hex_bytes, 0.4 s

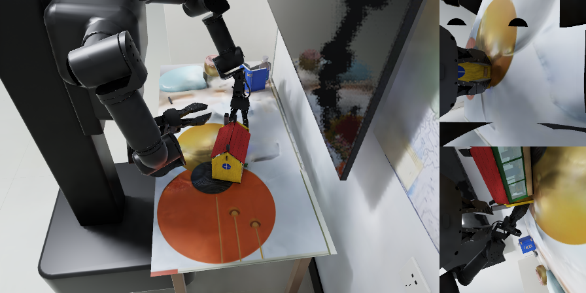R -53 848 1030, 88 7 48, -43 -34 84, 33. L 70 1008 1051, -12 76 -63, 98 1 -18, 41. Camera 1032, 0 71 70, 100 0 0

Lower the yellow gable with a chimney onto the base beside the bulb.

800800800800800800B187D18068328008008009D4
